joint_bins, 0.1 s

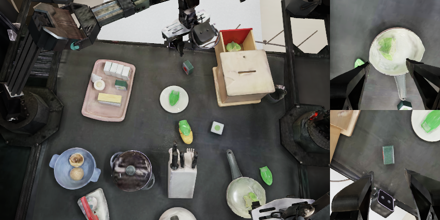R joints 33 44 -43 -21 89 87, -236 40 98, 30 20 -93, 58 -81 1, 45. L joints 48 -4 31 3 65 -58, 224 265 100, 1 2 -100, 23 -97 -1, 55. Camera 168 -21 748, -29 0 -96, -6 100 2

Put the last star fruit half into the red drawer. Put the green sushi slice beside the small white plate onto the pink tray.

126 130 136 128 119 129 156 127 134 133 128 117 126 186
